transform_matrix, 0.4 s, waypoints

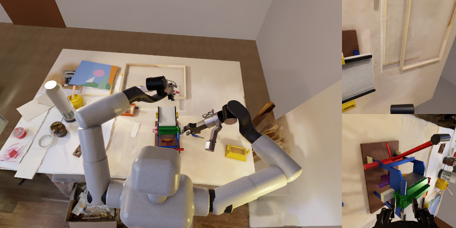R 357 -108 202, -2 71 -71, -8 70 71, 31. L 561 -24 270, 51 -27 -81, 86 14 50, 10. Camera -195 -36 1152, 57 1 -82, 6 -100 3
right matrix: -0.997 -0.079 -0.022 0.357 -0.071 0.703 0.708 -0.108 -0.041 0.707 -0.706 0.202; gripper: 0.031
left matrix: 0.020 0.857 0.515 0.561 0.953 0.140 -0.270 -0.024 -0.303 0.496 -0.814 0.270; gripper: 0.010

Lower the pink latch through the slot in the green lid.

right matrix: -0.997 -0.079 -0.022 0.357 -0.071 0.703 0.708 -0.108 -0.040 0.707 -0.706 0.202
left matrix: 0.127 0.837 0.532 0.541 0.960 0.031 -0.279 -0.046 -0.250 0.546 -0.800 0.282; gripper: 0.000
